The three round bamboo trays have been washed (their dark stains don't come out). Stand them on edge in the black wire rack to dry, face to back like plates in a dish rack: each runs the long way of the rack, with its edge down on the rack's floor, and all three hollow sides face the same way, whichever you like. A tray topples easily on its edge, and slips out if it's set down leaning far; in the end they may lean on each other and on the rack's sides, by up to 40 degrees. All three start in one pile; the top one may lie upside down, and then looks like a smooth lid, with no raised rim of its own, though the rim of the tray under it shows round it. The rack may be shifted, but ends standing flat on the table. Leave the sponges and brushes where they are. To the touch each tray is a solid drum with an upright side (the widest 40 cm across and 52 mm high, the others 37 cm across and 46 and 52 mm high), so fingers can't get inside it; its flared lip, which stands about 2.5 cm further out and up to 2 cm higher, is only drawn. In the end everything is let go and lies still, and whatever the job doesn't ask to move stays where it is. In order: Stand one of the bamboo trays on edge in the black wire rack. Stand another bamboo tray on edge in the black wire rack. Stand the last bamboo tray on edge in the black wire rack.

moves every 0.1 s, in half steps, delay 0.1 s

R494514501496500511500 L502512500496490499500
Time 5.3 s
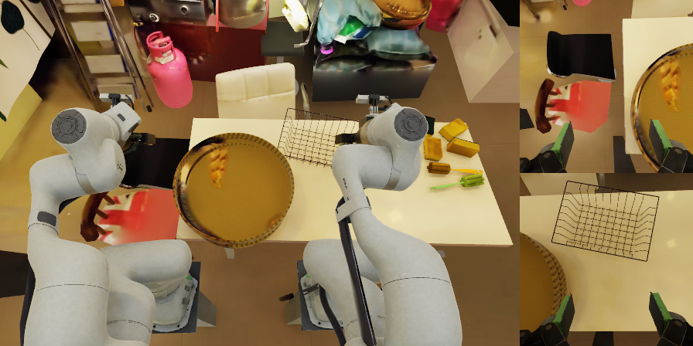C561 R574701387500587549600500501087e562656237 L406698385498586551600501501088e427657235

R491526504492500520500 L504524501494482499500
R483544506487500536500 L506538501489470498500
R471554508484498547500 L507548503485462499500
R465560510483494551500 L505554503485456497500
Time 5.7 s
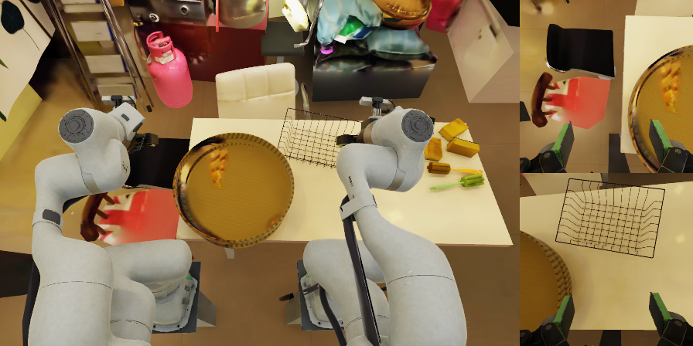C561 R574704387492588546600509499087e564655238 L407701384496588548600500509088e428656236

R461562509481492553500 L503558505483454496500
R461562507481490553500 L503558505484454493500
R462562504481490553500 L506558507484454491500
R461560500483488553500 L508558507486452491500
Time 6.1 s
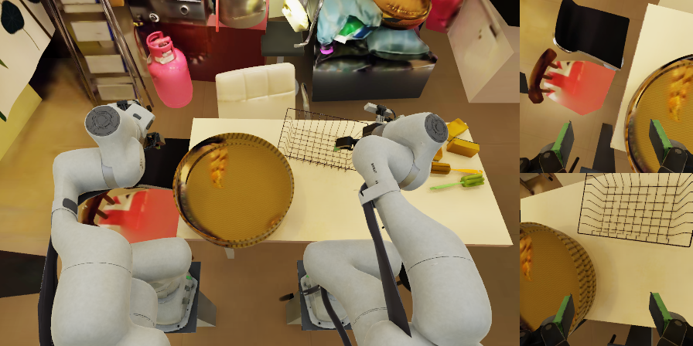C561 R570714387469587539594535498087e572651244 L408710384487591539595500531088e434652240

R463560498483488553500 L510556508486452491500
R460560497483486553500 L512556508485452489500
R462560494485486553500 L512554508487454489500
R462560494485486553500 L512552510487454487500
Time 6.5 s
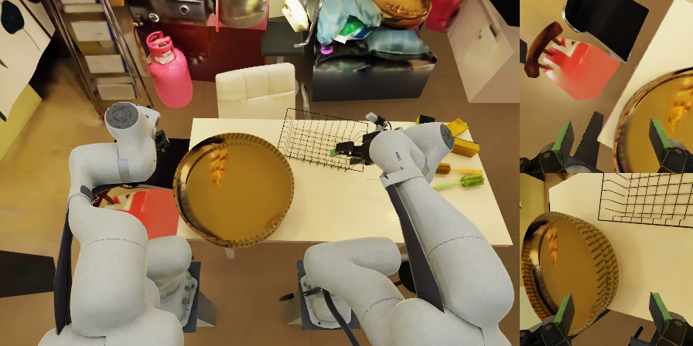C561 R565725385442576529579561499087e582647252 L410720384483595527584500555088e439647248

R463560492487486552500 L513550511489454486500
R463562492487484552500 L513548513489452486500
R465564491489484550500 L513548513489452486500
R468566493490484549500 L514548515488452484500
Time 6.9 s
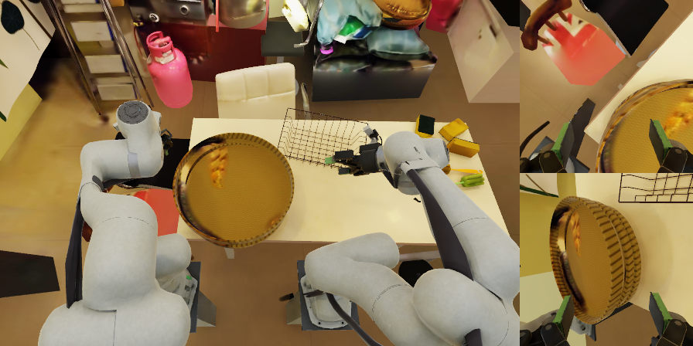C561 R559735382422558521560580499087e592644263 L412728384483597517569499572088e442642256

R470568494490484549500 L516550515490454484500
R472572494492482547500e532460692 L516550515490454484500
R474576495494482544500e541476702 L516550517492454483500
R475582497495482540500 L516550517492452483500
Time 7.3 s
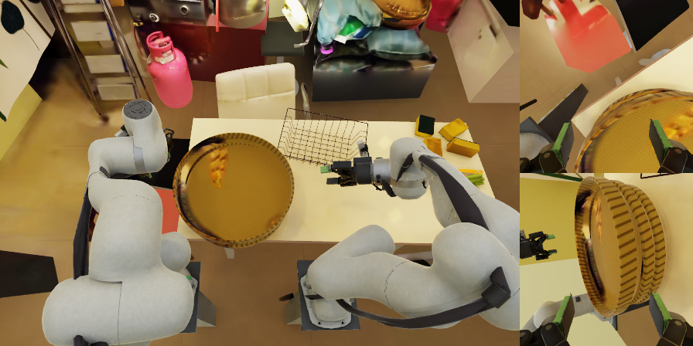C561 R553743379408537514537593499087e601642279 L413736383485598510553500585088e443639263

R475582499497484540500e608562644 L516550517492452483500
R470574503498486539500e631598602 L516548517494456483500
R468562505501490541500e638622566 L516542517495460485500
R466548505503492540500 L514534515497466486500
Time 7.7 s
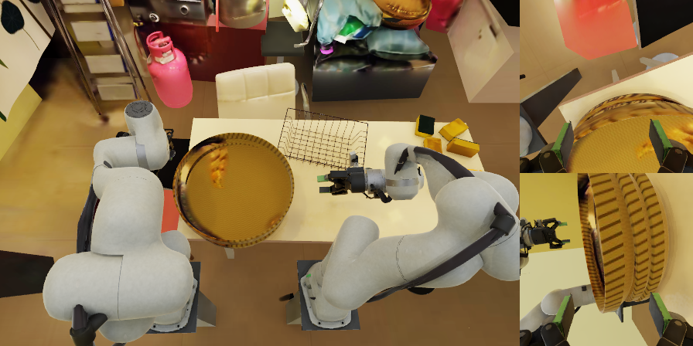C561 R550758377403522505522598497087e613647300 L415744384492600503531500595088e442635272

R474526510505496532500 L512520516498476490500
R481520515506498527500 L509516514500480490500
R485518516507498521500 L509512514500482492500
R489522513505498515500 L509512514500482492500
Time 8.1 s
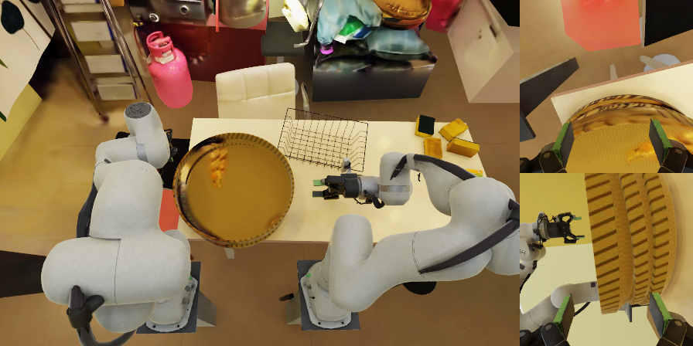C561 R547762376401510504509600497087e624658305 L416748384495600501522501598088e441634277

R487524513505496513500 L509510512501484494500
R486524511507496511500 L509510512501486494500
R484522512507496511500 L507510513501486494500
R484522510506496509500 L507510511499486494500
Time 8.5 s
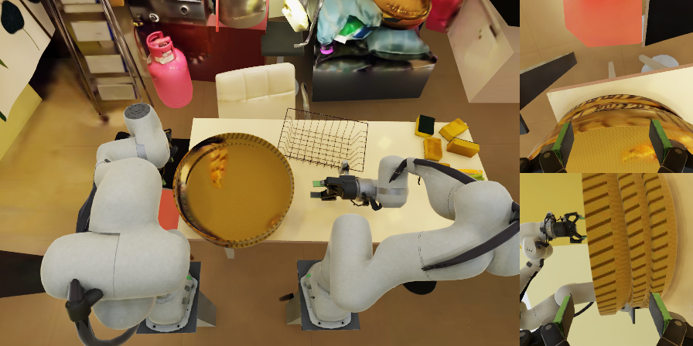C561 R546765377400504504504600497087e629664306 L416750385497600500516500599088e440633278

R486522509506496509500 L507510511499486494500
R488516509506498507500e531552501 L507508511501490494500
R490512508506498507500 L507504513501492496500
R492508508505498505500 L505500513501494496500
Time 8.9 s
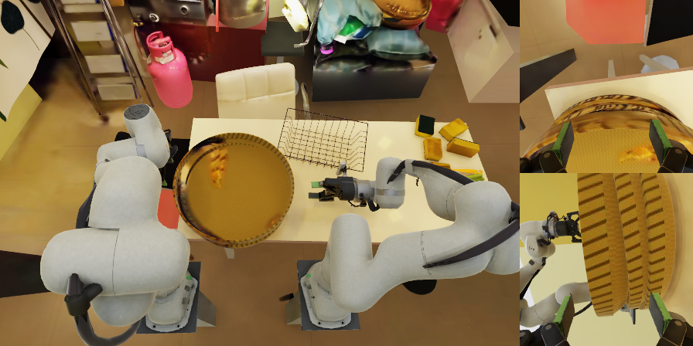C561 R545767377400501503501600498087e631669307 L417751385498600499511501599088e440633280

R493506508505498505500 L505498511
R495504507505498503500 L505498511
R495504505 L505498511
R495504505 L504498509
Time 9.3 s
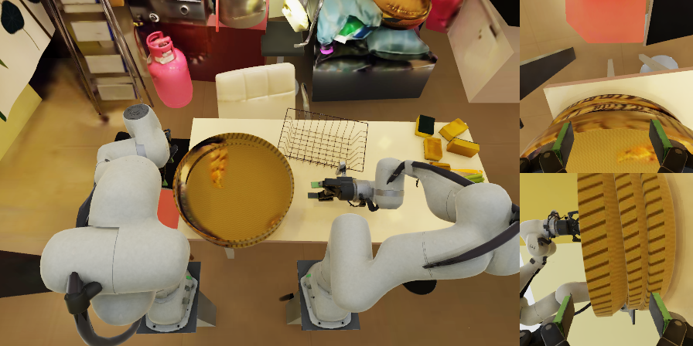C561 R545767377400501502501600499087e632670307 L417751385499600499510501599088e440632280

R495502505 L504500507
R497500505 L501500504
hold
hold
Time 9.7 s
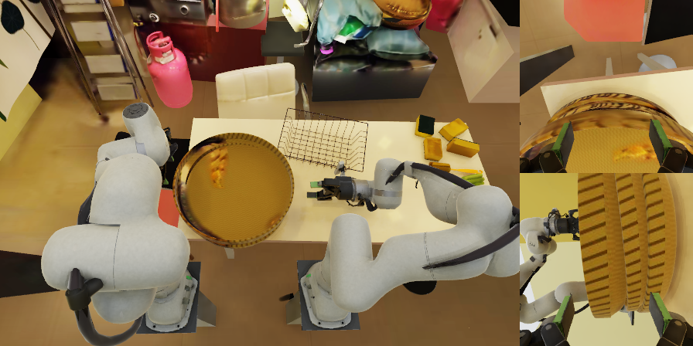C561 R544768378400499502499600500087e634673307 L417751386500600500509500600088e440632281

hold
hold
hold
hold
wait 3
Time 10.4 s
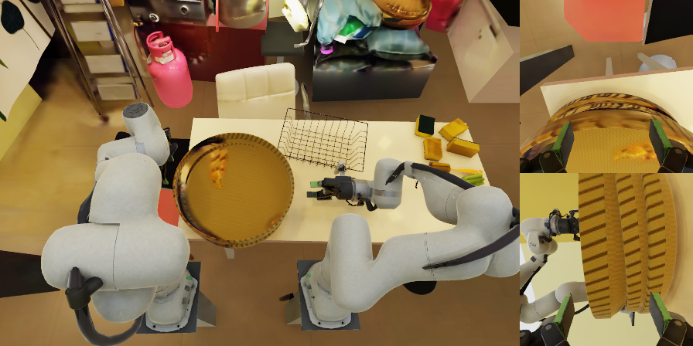C561 R544768378400499502499600500087e634674307 L417751386500600500509500600087e440632282

hold
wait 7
R499498496
R497498497
R497498497
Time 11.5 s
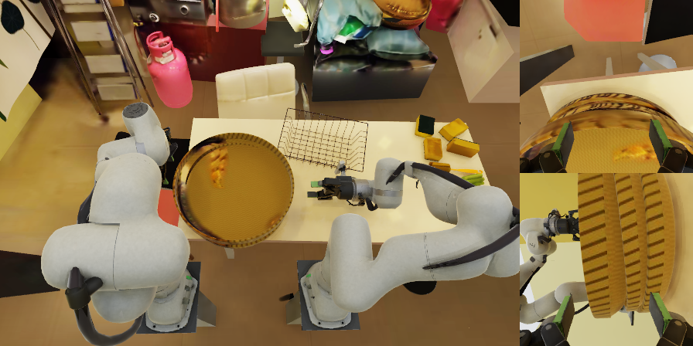C561 R545768378400500502500600500087e634673307 L417751386500600500509500600087e440632282

R497498497
R497498497
R497498497
hold
hold
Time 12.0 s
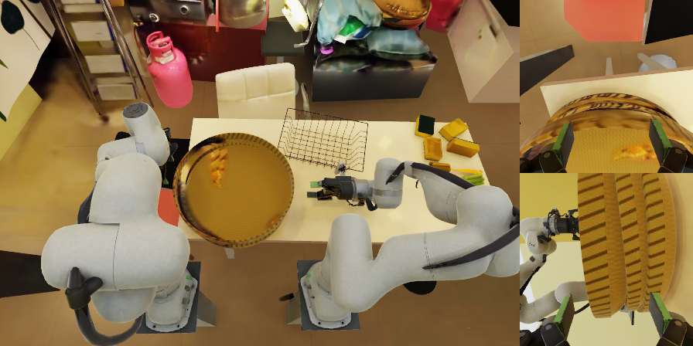C561 R544768378400500502500600500087e634673307 L417751386500600500509500600087e440632282

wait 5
R490500500 L504524499
R480500500 L508550500
R470500503 L513576501500502500500
R464502506 L519594502
R459504509 L526602505
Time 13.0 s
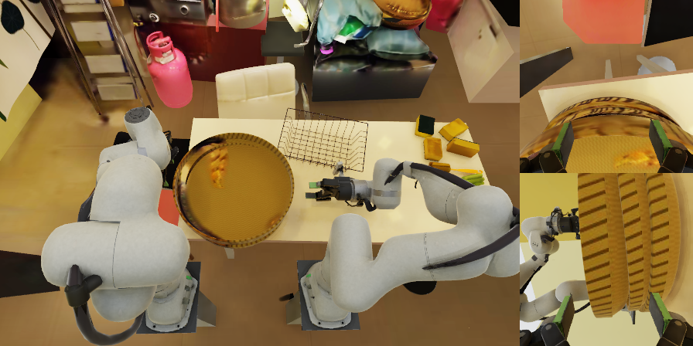C561 R543767377400499501499600500087e634673307 L417756385498600501510499600087e439632283

R458504513 L532600507
R456504516 L544580506
R455504518 L553558507
R455504520 L562536505
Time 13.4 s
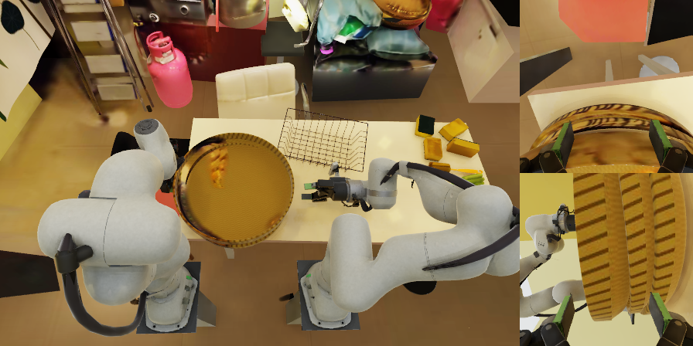C561 R538767376400501500501600500087e633672307 L420767385499600500510500600087e436630292

R458504522501506504500 L564520504
R462504523501506504500e512530516 L562512503
R467504526503506503500 L556508502
R469502527503506505500 L546508502
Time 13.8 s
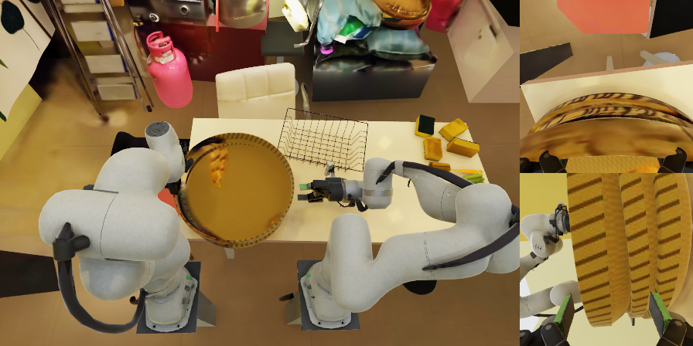C561 R534768375400502499502600499087e633672308 L427770385499600500510501599087e435630294

R471500527501506506500 L540506503
R472500529502508508500 L538506504
R472502529502508508500 L536506504
R472500529502508508500 L538506504
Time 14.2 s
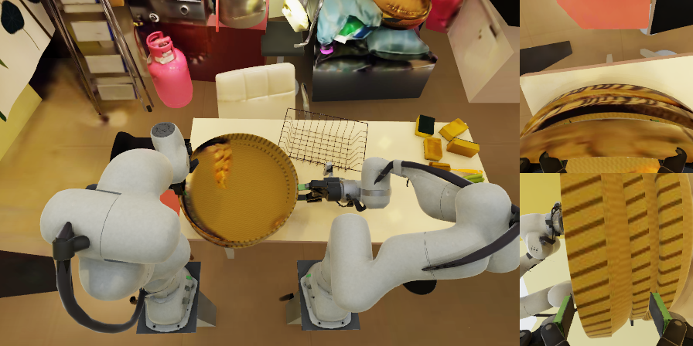C561 R533768375400503499503600499087e633672309 L431770384499600499510501599087e436630294

R472500529502508508500 L538504504
R474500530502508508500 L531504503
R476500530502508508500 L526504505
R478500530502506508500 L520504506
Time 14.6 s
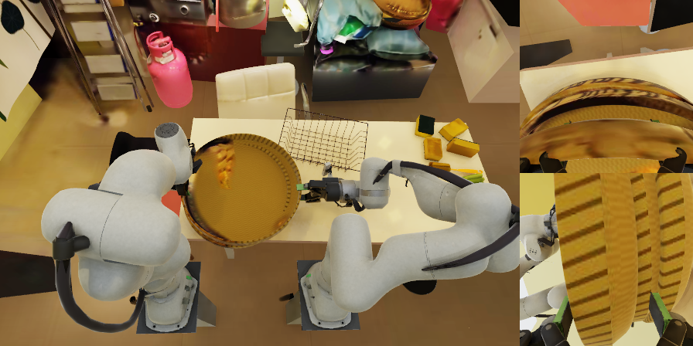C561 R532768375400503499503600499087e633672309 L433770384499600499510501599087e436630293

R480500529502506508500 L518504506
R480500529502506508500 L518504506
R483500526502506508500 L518504506
R488500521504504507500 L518504506
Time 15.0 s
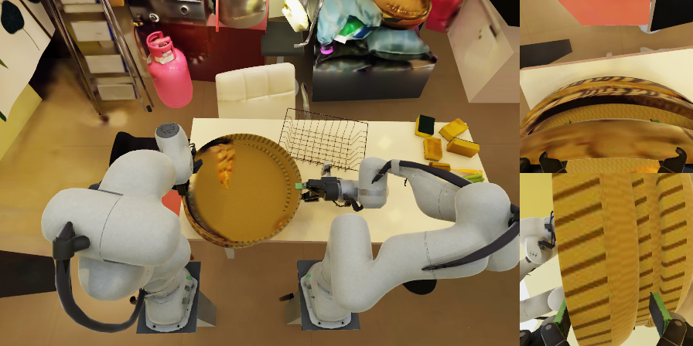C561 R530768376400502500502600499087e634674310 L434770384499600500510501599087e436630293

R497500515503504505500 L513504505
R504502509 L509502504
R507504505 L505504503
R508504498 L503504503
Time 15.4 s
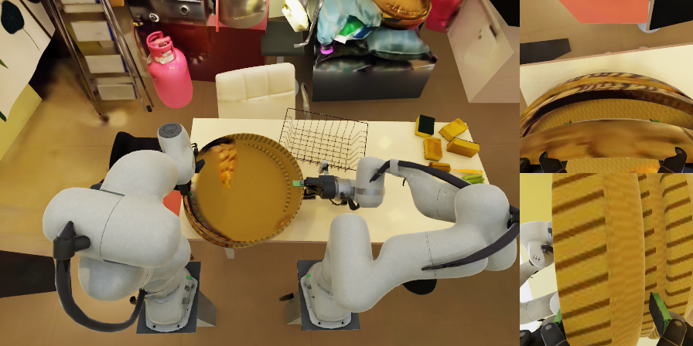C561 R528767379400499502499600500087e635677311 L436770384499600500510500600087e436630293

R505502495 L502504502
R503500493
R501498494
R501498494
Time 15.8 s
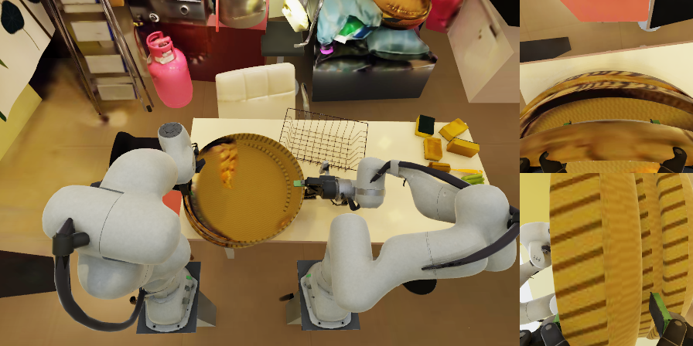C561 R529768379400499503499600500087e636678310 L436771384500600500510500600087e436630294

R501498494 L496498501
R501498494 L496498501
R501498494 L496498501
R501498494 L496498501
R501498494 L496498499
R501498494 L496500499
R501500494
R503500495
R503500495
R503500495
R501500496
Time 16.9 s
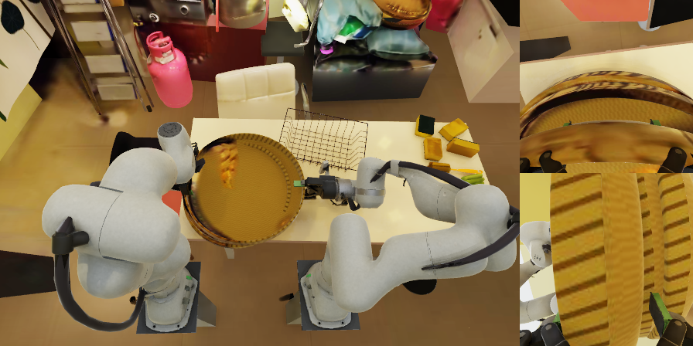C561 R529768379400499503499600500087e636678310 L436771385500600500509500600087e436630295

R501500496
hold
hold
hold
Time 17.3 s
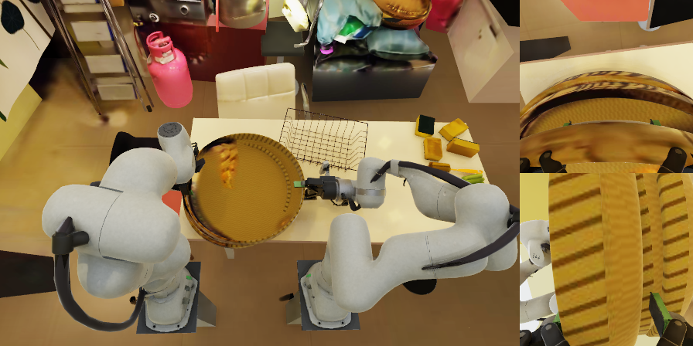C561 R529768378400500502500600500087e635677310 L436771385500600500509500600087e436630295

hold
hold
hold
R498498502500500500460 L473494500
R498498502500500500460 L448488503
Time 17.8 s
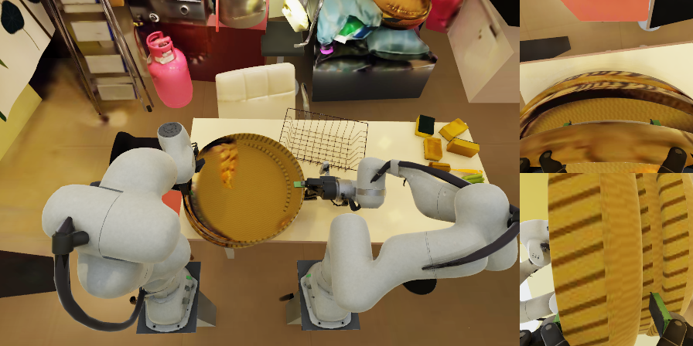C561 R529768378400500502500600500087e635676310 L436771385500600500509500600087e436630295

R500498502500500500460 L429480514500506502500
R500498502500500500460 L418472520500512502500
R500500502500500500460 L438462534499518504500
R500500502500500500460 L461454548498524502500
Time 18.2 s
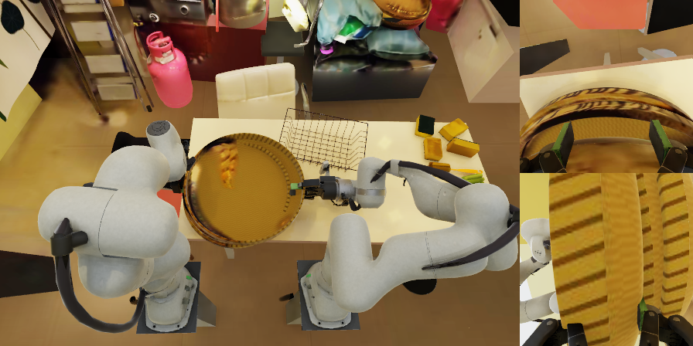C561 R529768378400500502500600500053e635676310 L427769387501600501510499599087e434630295

R500470502499500494460 L484462538498520502500
R500440502500500490460 L494474526498516502500
R500436500497500488490 L496488511497510503500
R500424492495500485490 L495494503497508503500
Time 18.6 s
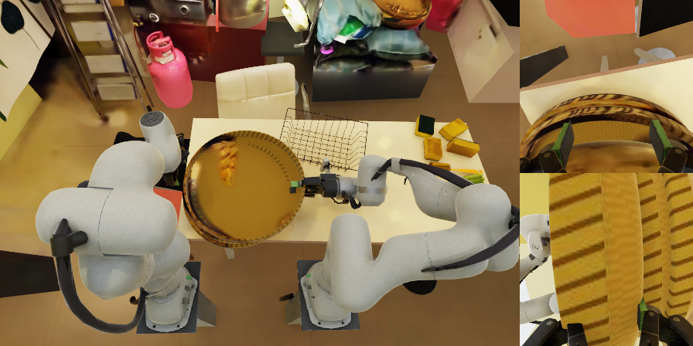C561 R529764380400501502501600502053e633673309 L424765392501600502517498599087e434630296

R499418486494500483490 L497496503496506501500
R499408486494500483490e428398426 L497496503496506501500
R501426487495500487490e441422437 L497496503
R505424497495500485490 L497498505
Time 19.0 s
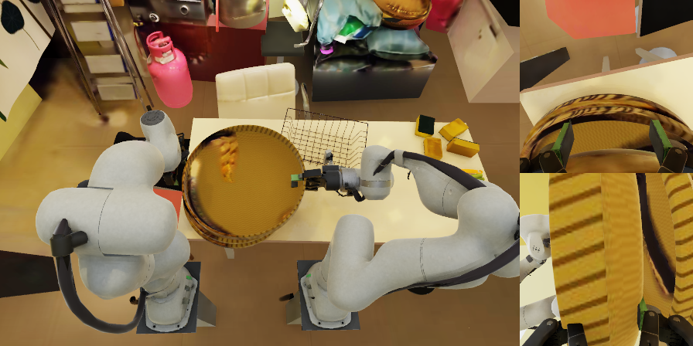C561 R529752380401511502511599502053e625660301 L424764392500600501519499598087e434630296

R508420510494500483490
R508402525496500480490
R509418523497500486490
R512416526497502484490
